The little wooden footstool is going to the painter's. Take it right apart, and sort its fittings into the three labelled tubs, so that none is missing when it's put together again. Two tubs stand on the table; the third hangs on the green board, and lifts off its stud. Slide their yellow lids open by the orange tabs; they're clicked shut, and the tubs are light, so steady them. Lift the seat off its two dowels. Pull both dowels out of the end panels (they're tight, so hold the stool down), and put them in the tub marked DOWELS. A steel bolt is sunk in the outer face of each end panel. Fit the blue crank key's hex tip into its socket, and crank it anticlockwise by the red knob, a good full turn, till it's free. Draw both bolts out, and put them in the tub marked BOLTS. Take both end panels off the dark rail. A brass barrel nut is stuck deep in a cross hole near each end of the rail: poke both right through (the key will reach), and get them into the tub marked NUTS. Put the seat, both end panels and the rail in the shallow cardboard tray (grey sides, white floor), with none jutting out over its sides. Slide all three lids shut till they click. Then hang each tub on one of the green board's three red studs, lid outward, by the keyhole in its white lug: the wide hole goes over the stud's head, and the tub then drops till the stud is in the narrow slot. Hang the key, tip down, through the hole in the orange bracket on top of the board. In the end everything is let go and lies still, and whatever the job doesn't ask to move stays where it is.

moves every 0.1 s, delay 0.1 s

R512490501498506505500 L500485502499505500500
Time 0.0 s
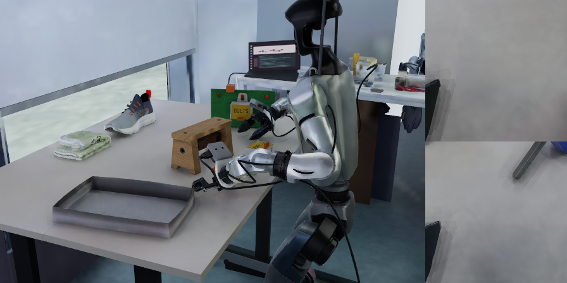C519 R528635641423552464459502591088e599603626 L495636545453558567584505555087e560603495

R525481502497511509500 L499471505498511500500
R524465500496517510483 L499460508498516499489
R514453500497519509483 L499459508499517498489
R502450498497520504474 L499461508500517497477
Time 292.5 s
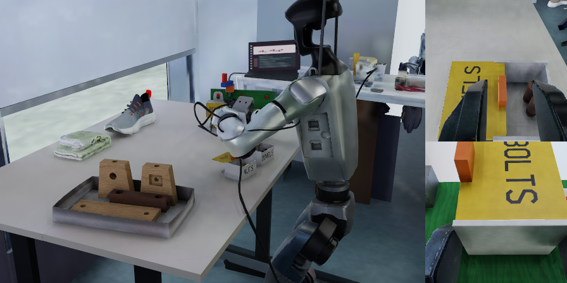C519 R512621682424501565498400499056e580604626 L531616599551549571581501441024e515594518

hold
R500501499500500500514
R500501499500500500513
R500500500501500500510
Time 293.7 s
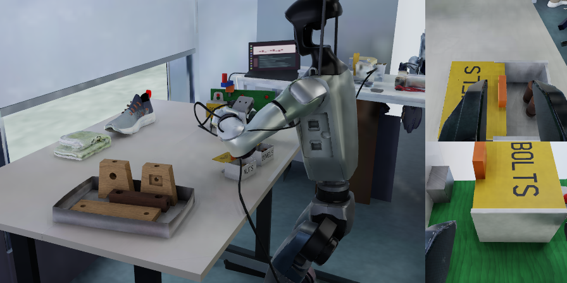C519 R515623677424503565497400501068e586606624 L531616599551549571581501441024e515594518

R514495476488492495500
R513494474483489495500
R512496473481489495500
R510496472480489495500
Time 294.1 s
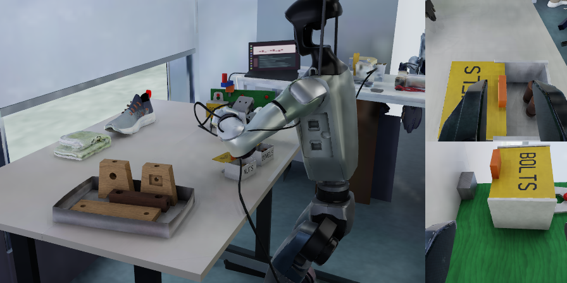C519 R521623668420517557489402514068e598606623 L531616599551549571581501441024e515594518

R511497473480489494500
R512497473480489494500
R512498473481490494500
R512499473481490494500
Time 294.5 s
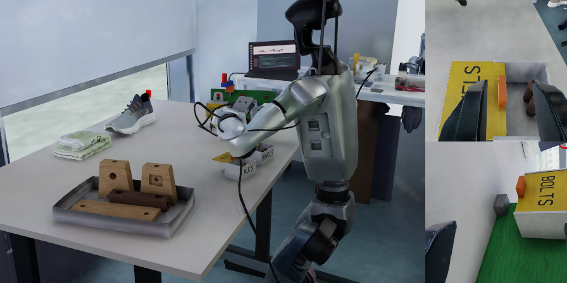C519 R525624658416537539477409535068e606602624 L531616599551549571581501441024e515594518

R512499473481489493500
R512499473480489493505
R512499472480489493505
R513499472480490493505
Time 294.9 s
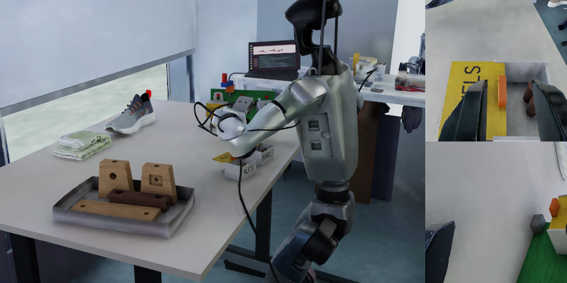C519 R529624649416550520465420549069e611598625 L531616599551549571581501441024e515594518

R513500473481490493500
R513500473481490493500e506496499
R513500473480489493500
R514500473480490493500
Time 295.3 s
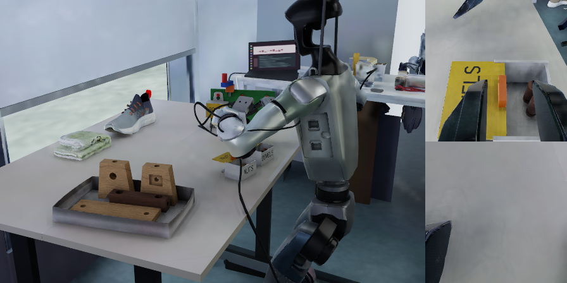C519 R533625638420560494449439561074e614595625 L531616599551549571581501441024e515594518

R515500473480490492500
R515501474480490492500
R515500473480490492500
R515501473480490492500
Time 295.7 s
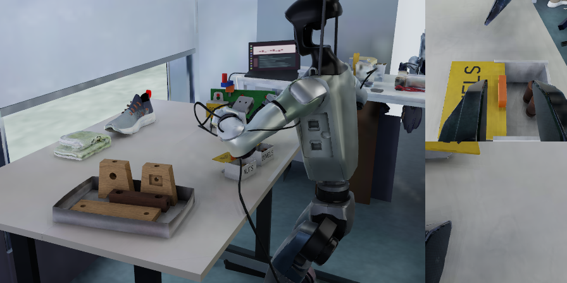C519 R537625628427562472437457565074e614594625 L531616599551549571581501441024e515594518

R515501473480490492500
R514502475481490492500
R513501479484492493500
R511501482486493494500
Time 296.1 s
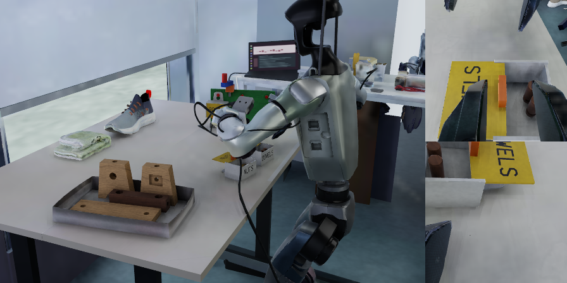C519 R542625618439559447425480563074e614594626 L531616599551549571581501441024e515594518

R508500490491497496500
R506500492493498497500
R506500492493498497500
R506501491493497496500
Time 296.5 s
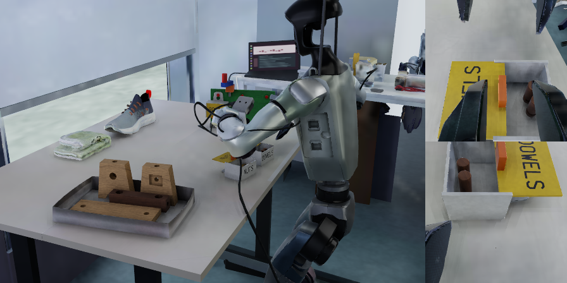C519 R544625613445555438421489560074e613594626 L531616599551549571581501441024e515594518

R506501492493497497500
R506501493493498497500
R506500493492498497500
R504499494493498498500
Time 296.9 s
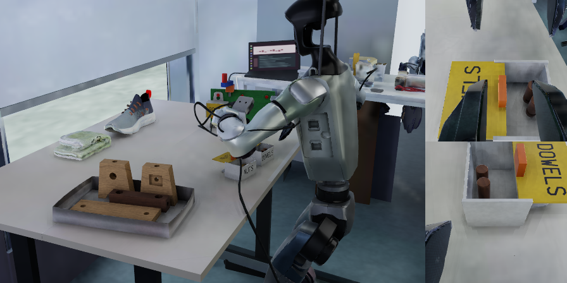C519 R546625610449553432418496557074e613594626 L531616599551549571581501441024e515594518

R503500497496499498500
R502500499
hold
hold
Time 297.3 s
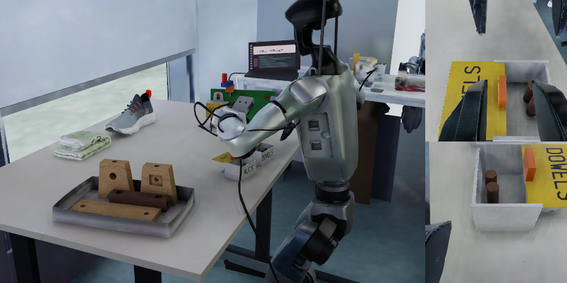C519 R547625609452551429417499556074e612595626 L531616599551549571581501441024e515594518

hold
hold
hold
hold
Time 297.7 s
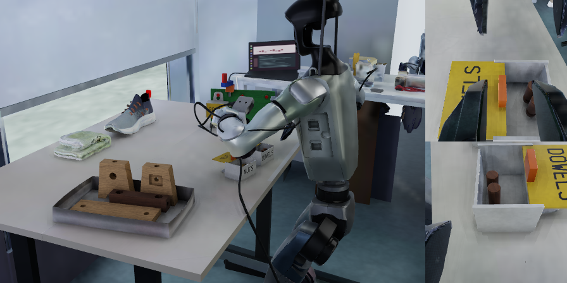C519 R547625609452551429417500556074e612595626 L531616599551549571581501441024e515594519

hold
hold
R497508495 L504511509
R493515490 L507522518500499500500
R491522486500499500500 L505525515
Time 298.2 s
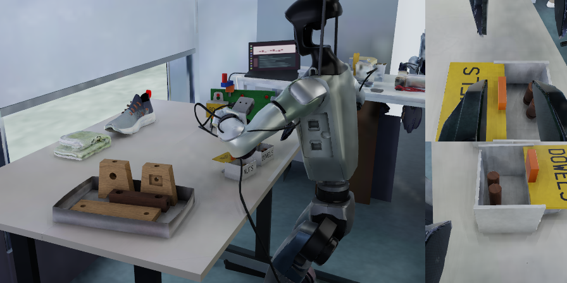C519 R546626608451550428417500556074e612595626 L533618601551548571581501441024e516595519

R491524485 L501524505
R491523484 L499514500
R490521483 L501506501
R494514488 L502501500
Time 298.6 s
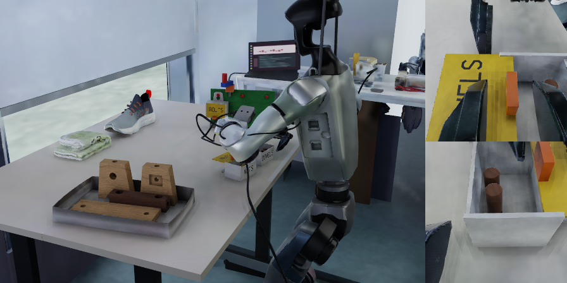C519 R543633603452549428417501556074e609600624 L533625604550549571582501442024e517599522

R498508494 L502501500
R500503498501499500460 L502500500
R499502498501499501460 L502501500
R499501497501498501460 L502501500
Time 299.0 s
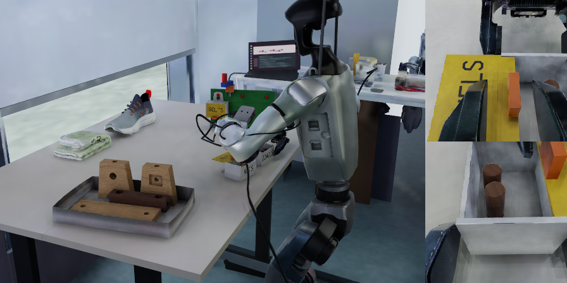C519 R542635601452550428417501556060e608602623 L533625604550549572582502442024e517599522

R499501498501499501460
R500501498500499500460
R500500499500499500460
L507499496
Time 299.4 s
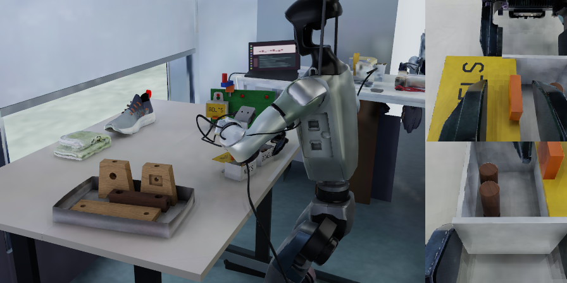C519 R542635601452550428417500555056e608602623 L533625604550549571581501442024e517599522

L513500492
L517500488
L518500487
L517500488
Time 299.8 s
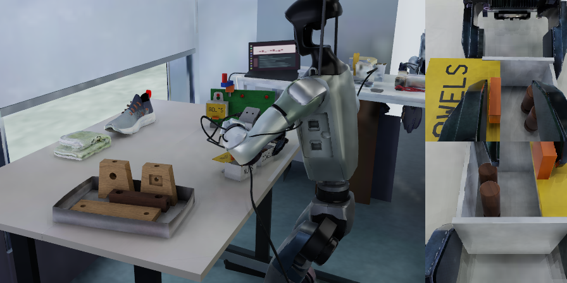C519 R542635601452550427416500555056e608602623 L537625601550549572582502442024e519599519

L515500490
L512500492
L508500494
L507500495
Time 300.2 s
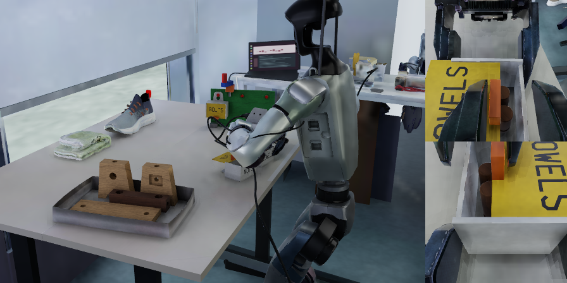C519 R542635601453550427416500555056e608602623 L542625598550548572582502442024e520599516

L507501494
L508502493
L508502493
L508502494
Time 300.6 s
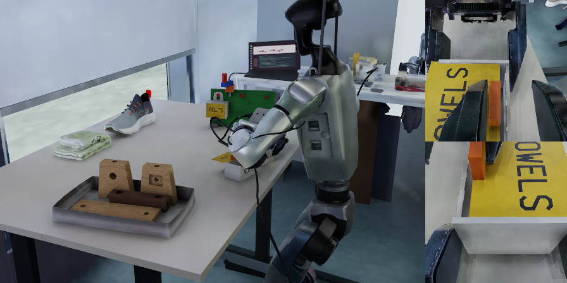C519 R542635601453550427416500555056e607602623 L544624597550548572582502442024e521599515

L506502495
L504501496
L503502497
L503502497
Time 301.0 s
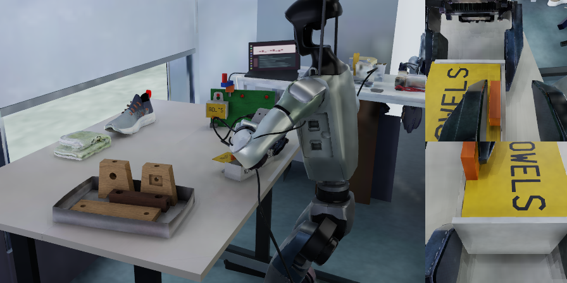C519 R542635600453550427416500554056e607602623 L545624596549548573582503443024e521599514

L503502497
L503502497
L503502498
L501501499
hold
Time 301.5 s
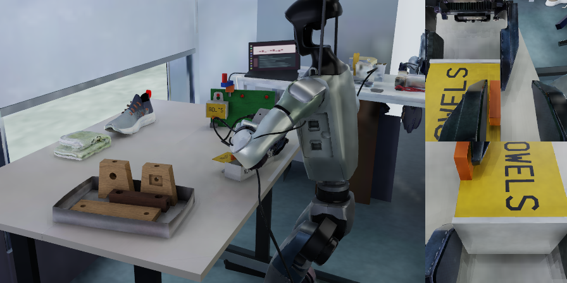C519 R542635600453550427416500554056e607602623 L546625595549548572582502442024e521599514

hold
L495499503
L489497507
L489489505
L491480502
R501494499 L493471496
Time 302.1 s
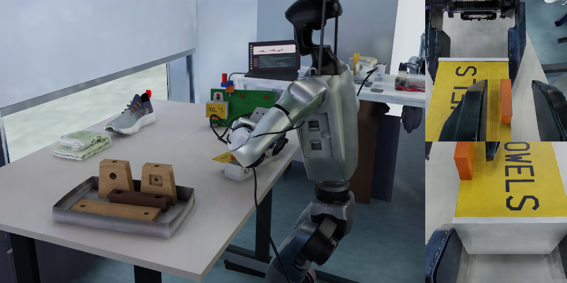C519 R542636601452550427416500555056e608602623 L543624596550550571581502442024e520598515

R501488499 L492466493
R507486512501500501490 L491466492
R512486524500501502490 L492469492
R516487533501501503490 L493470493
